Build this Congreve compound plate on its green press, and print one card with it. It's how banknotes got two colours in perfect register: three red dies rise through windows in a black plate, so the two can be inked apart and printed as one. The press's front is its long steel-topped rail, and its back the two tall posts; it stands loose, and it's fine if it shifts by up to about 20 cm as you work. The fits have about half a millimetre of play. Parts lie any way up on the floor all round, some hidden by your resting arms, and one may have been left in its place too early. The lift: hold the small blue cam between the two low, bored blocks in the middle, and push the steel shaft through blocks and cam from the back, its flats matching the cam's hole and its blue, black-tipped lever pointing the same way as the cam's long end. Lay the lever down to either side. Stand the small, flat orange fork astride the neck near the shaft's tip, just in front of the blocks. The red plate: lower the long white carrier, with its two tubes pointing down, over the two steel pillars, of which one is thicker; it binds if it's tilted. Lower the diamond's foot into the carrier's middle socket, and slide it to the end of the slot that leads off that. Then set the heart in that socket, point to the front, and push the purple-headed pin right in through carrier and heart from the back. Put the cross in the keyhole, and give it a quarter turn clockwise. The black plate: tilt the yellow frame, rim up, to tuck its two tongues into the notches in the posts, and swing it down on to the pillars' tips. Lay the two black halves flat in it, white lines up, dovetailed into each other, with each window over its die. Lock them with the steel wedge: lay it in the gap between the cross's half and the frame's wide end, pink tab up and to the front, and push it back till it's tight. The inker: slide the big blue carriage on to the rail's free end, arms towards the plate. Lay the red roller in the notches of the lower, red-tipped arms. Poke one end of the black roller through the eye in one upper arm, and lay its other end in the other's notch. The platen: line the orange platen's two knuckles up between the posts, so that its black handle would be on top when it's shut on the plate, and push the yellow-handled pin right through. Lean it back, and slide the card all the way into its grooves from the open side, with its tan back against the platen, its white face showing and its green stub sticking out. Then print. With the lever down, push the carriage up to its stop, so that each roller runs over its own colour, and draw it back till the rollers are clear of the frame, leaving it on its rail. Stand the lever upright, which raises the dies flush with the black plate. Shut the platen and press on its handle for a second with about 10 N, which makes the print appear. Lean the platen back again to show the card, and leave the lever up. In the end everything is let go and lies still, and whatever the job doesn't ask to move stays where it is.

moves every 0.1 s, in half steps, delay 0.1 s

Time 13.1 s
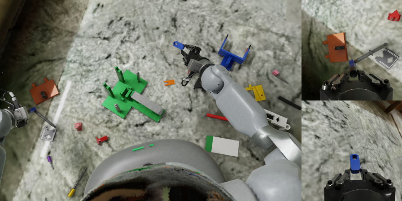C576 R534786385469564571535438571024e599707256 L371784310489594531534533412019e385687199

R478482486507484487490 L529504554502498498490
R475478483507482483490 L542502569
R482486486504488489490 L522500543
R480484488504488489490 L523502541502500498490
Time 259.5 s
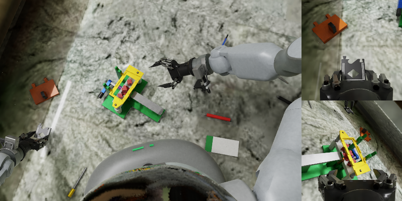C576 R501771343420560500458444571089e599649310 L381798289512588547597501474060e372662196

L573400532500510498490
L579410537500510500490
L593420548502510498490
L594428550502510498490
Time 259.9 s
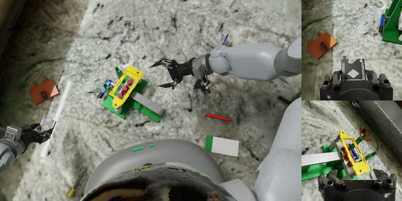C576 R501771343420560500458444571089e599649310 L394780295515588545595500469060e369651197

L587446545502508498490
L575460543502506498490
L566468537502506498490
L544476528
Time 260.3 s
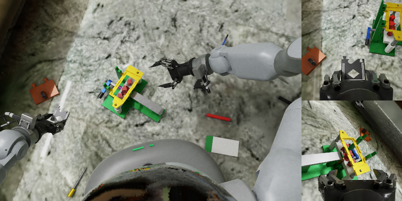C576 R501771343420560500458444571089e599649310 L410771302517588545593500464060e369654198

L544482528502504500490
L553484530500504500490
L570480540502506498490
L545486529
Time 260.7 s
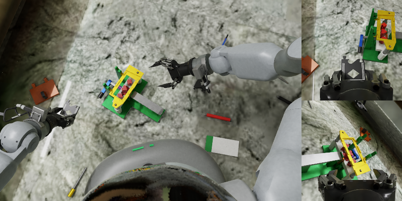C576 R501771343420560500458444571089e599649310 L421768307519588544592500461060e371661201

L546490527502504500490
L554494528502504500490e509530538
L571492536502506498490e503520558
L546494525
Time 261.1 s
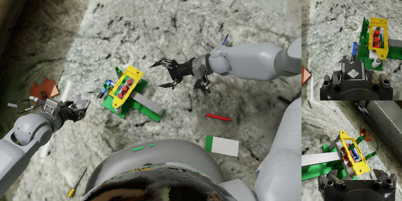C576 R501771343420560500458444571089e599649310 L432766313520587545591500459060e373669206

L546500525500504500490
L554506528500504500490
L567506535500506500490
L541504522e504498556
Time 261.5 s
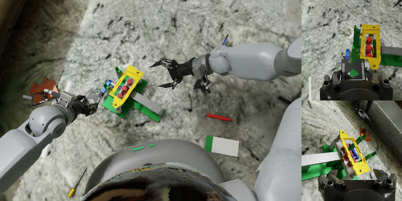C576 R501771343420560500458444571089e599649310 L443766319522587544590500456060e375672216

L540510524502506500490
L549518530502506500490
L565520533500506500490
L538512523e513504551
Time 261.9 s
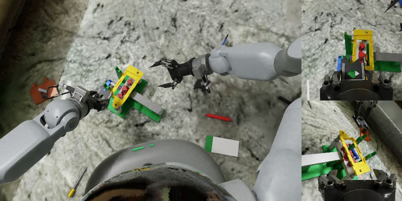C576 R501771343420560500458444571089e599649310 L454769323524587543588500453060e378675226

L532524522500504502490
L532534524502506502490
L541536522502506500490
L527528519500504500490e514496545
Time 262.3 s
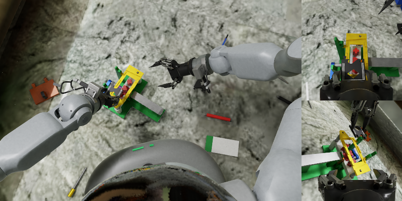C576 R501771343420560500458444571089e599649310 L462774328525587543586500450060e382678235

L518518514e504480543
L502516513502502502490
L501522506502504500490
L506522503
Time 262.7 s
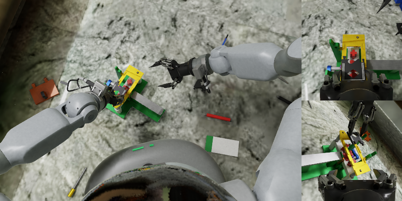C576 R501771343420560500458444571089e599649310 L466778330526587542585500448060e384678242

L503516505e501482529
L503514505e500476535
L499512508500504502490
L499516504
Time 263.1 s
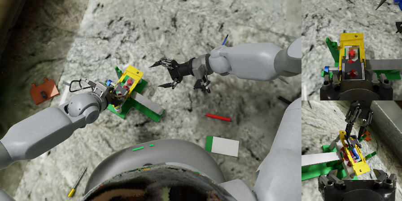C576 R501771343420560500458444571089e599649310 L467782330527587542585500447060e384676246

L501512504
L499506504e501490514
Le500490512
L497500506
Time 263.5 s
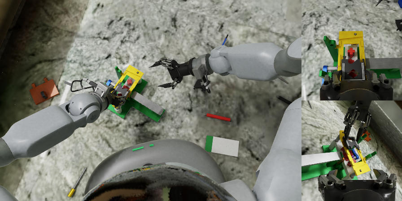C576 R501771343420560500458444571089e599649310 L467784330527587541584499446060e385675248

L499500504
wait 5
L499502504
L499504504
L500504502
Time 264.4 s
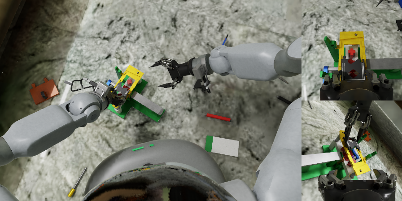C576 R501771343420560500458444571089e599649310 L467784331527587541584500446060e385675249

L500504500e501486518
L500506498e502482521
L498506502
L496506499
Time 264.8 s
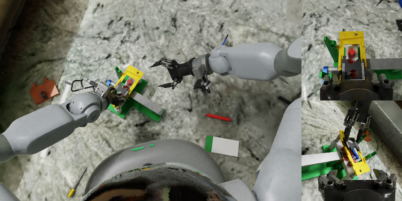C576 R501771343420560500458444571089e599649310 L467785331527587541584500446060e385673251

L498504498
hold
Le500490510
Le500490510
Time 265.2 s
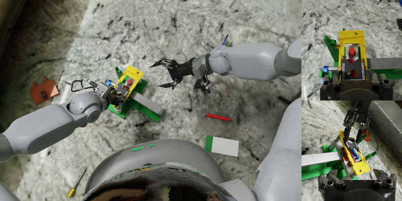C576 R501771343420560500458444571089e599649310 L467786331527587542584500446060e385673252

hold
hold
hold
L500500500500498500514
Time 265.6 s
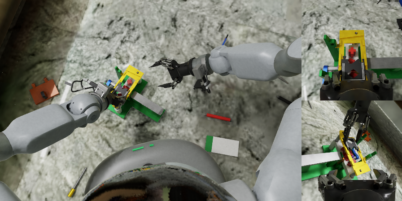C576 R501771343420560500458444571089e599649310 L467786331527587542584500446060e385672253

L500500500500498500507
L500500500500500500506
hold
hold
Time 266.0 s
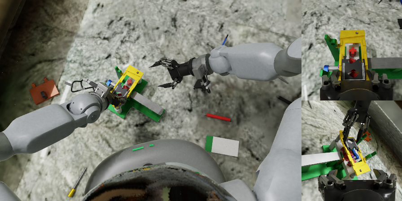C576 R501771343420560500458444571089e599649310 L467786331526587542584500446066e385671253

hold
L499494496
L497486493
L492476488
L488468490
L488464488e480468496
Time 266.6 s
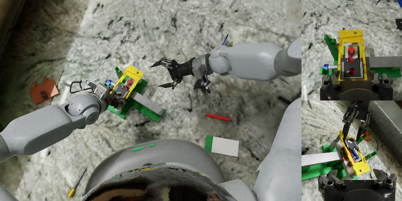C576 R501771343420560500458444571089e599649310 L466783329527587541584500446066e384670252

L488464486e482464499
R528494501503496484500 L494478491
R554488504507494471500e532452490 L497492495
R565490510507494471500e533454486
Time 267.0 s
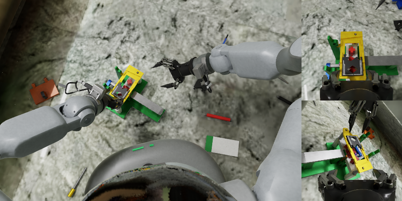C576 R505771343425567499452447570089e600646309 L465778326527587541584500446066e381665251

R568504505505494474500
R558510507504496480500 Le501486514
R558518507503496482500 Le501482516
R564528506504494480500
